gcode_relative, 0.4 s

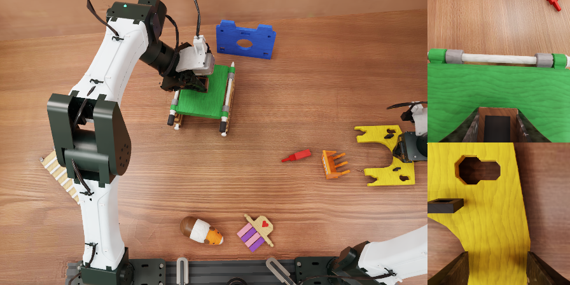R 277 -441 27, 12 4 -99, 2 -100 -4, 45. L 428 57 131, -11 -66 -74, -99 17 0, 26. Camera 50 10 786, 33 3 -94, -1 -100 -4

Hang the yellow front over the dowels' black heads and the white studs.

T1 G91 G1 X1.1 Y0.3 Z1.0 A-0.2 B-0.1 C0.0 S0.0
T2 G91 G1 X0.0 Y0.0 Z0.0 A0.0 B0.0 C0.0 S0.0
